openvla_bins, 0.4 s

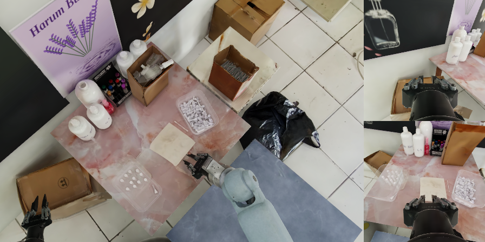R 16 140 1134, -52 -16 84, 56 -80 19, 21. L -506 276 1093, -20 -65 73, 97 -23 6, 25. Camera 1233, 0 -29 -96

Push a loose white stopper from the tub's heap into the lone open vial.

139 98 140 116 145 96 50 150 92 139 105 135 128 62
